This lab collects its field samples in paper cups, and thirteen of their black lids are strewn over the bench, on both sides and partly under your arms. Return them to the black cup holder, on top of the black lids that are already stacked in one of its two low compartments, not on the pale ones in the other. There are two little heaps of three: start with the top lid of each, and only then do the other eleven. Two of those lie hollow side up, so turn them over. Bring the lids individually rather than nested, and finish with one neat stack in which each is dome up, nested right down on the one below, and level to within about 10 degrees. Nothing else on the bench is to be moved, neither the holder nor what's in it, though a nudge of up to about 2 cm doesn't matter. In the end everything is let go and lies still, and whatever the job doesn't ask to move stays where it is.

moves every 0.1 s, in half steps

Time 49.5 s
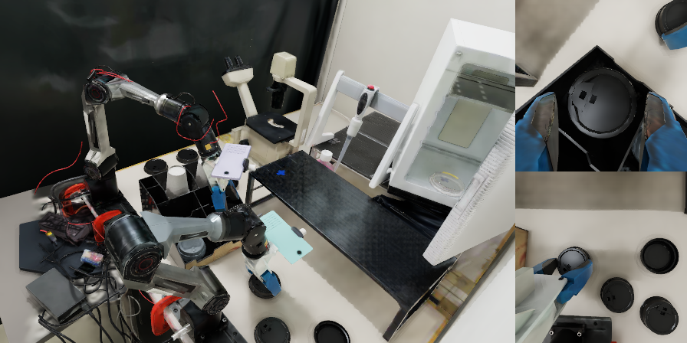C537 R535702402535589530562502421074 L508682445543590489477499403096

R494428523525488466500 L499390521491494471500
R476408549528474469500 L488376553490488467500
R462394567528464476500 L478376586490480467500
R440394587519454488500 L461392616492472468500
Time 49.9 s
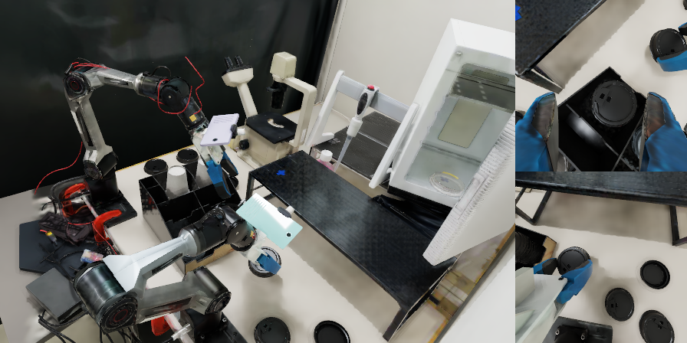C537 R531687410542576549574502433074 L506661454559580489484498401096

R424394601512446496500 L450408631494468470500
R416422602501446503500 L433434642497464473500
R416450594492448506500 L426452646500462475500
R427480576485458505500 L414476642501458479500
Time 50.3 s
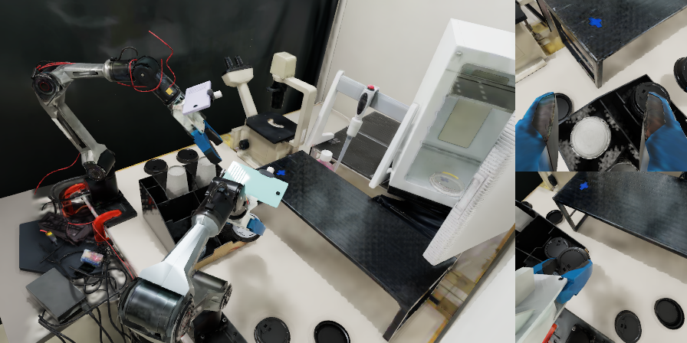C537 R517674427523576560592504460074 L494651479570571502506497400096

R436496562483466505500 L409490638503456480500
R462502535489480502500 L401512631503452484500
R486502516496492501500 L397526625505452487500
L393548617503448492500
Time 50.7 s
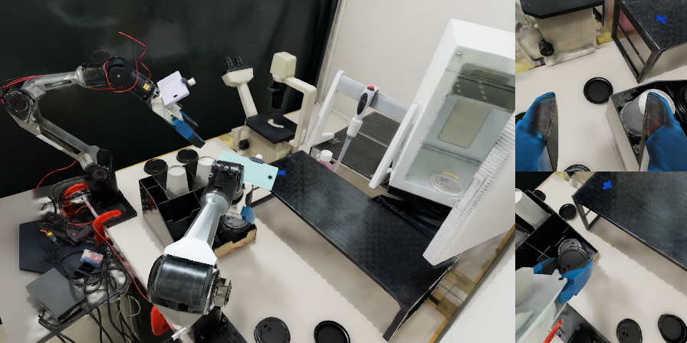C537 R510674433514580558596504471074 L475654501571567524533498406096

L391562612503448497500
L392578596499448502500
L390588589498448506500
L393602575492448512500
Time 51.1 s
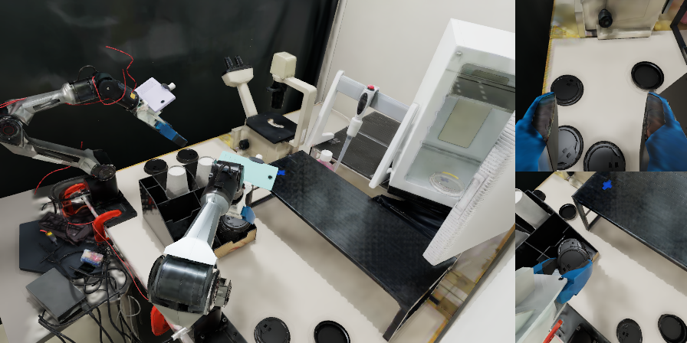C537 R510674433514580558596504471074 L455667517558569543561499421096

L395612565488450517500
L405622547477454524500
L413624535469460529500
L439610523464472530500
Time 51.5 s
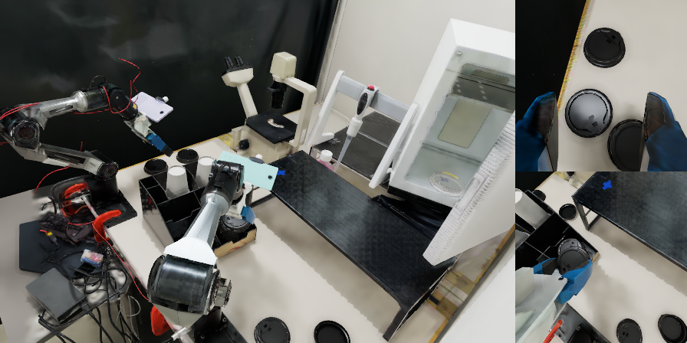C537 R510674433514580558596504471074 L439687524534583544580499439096

L459594515465480526500
L480556510480490516500
L496524511494496506500
L502502513
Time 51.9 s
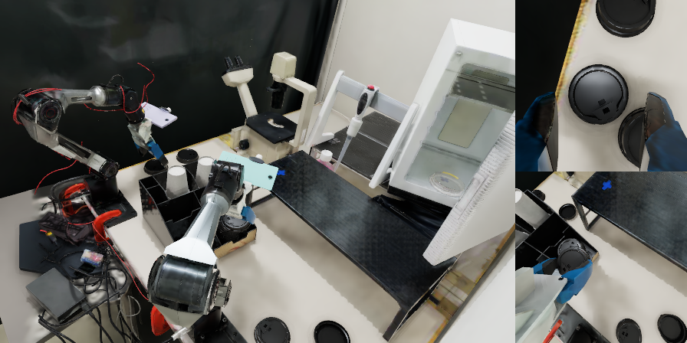C537 R510674433514580558596504471074 L434698523523592532583499444096

L505496515
L504496512
L504496512
L503496510
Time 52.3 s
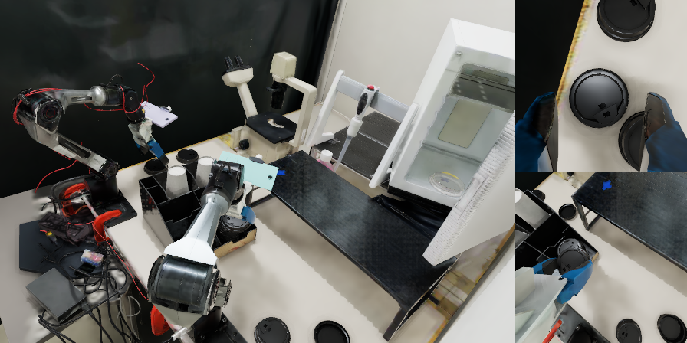C537 R511674433514580558596504471074 L435697524523591534583499444096

L500498506
hold
hold
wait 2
R491498518496496501500 L500512500508500494500
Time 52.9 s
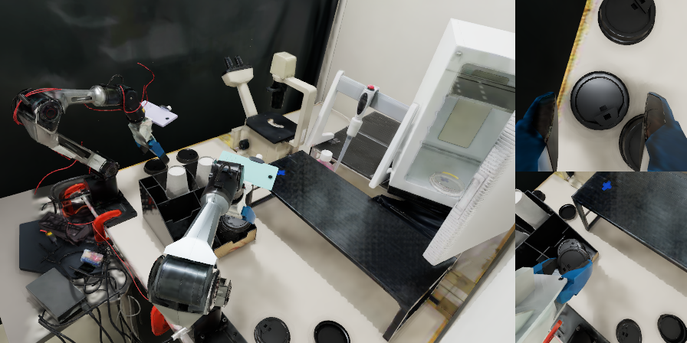C537 R510674433514580558596504471074 L435697525524591535583499445096

R484496539493492502500 L500522500514500490500
R477500560489486502500 L499536497508500494500
R473508571485484501500 L499542496497502501500
R476520557484488503500 L501536496492502506500
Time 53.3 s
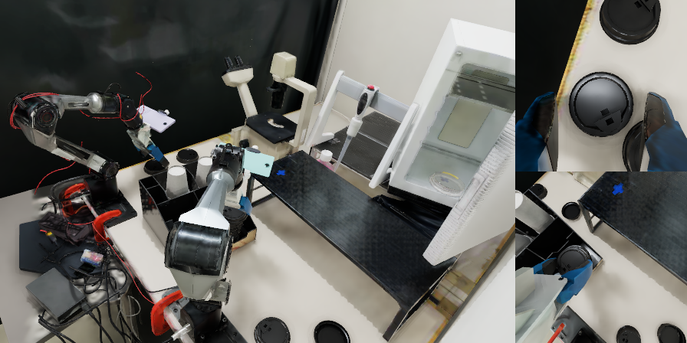C537 R507675442510585552597503477074 L435701526526589539583500445096

R480530540484492503500 L501532498491502507500
R489528519487494502500 L500522494492500504495
R495526509489496500500 L500512494496500501495
R497520503491498501500 L502506494498500499492
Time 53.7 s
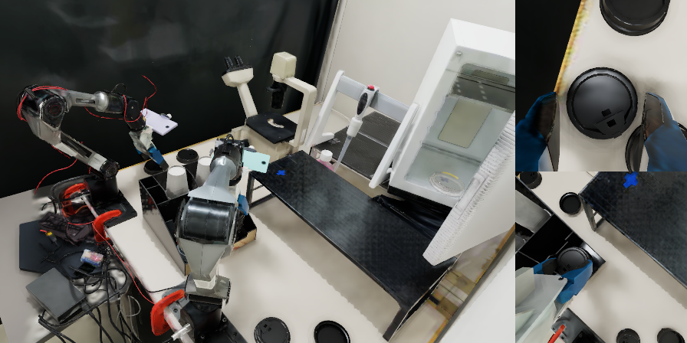C537 R506681446508589544598502479074 L434705526523591535583500445091

R496516501493498502500 L502504494498500499492
R496514501493498502500 L502504494498500499492
R496516499493498502500 L500504494497500501492
R497510497 L500504494497500501492
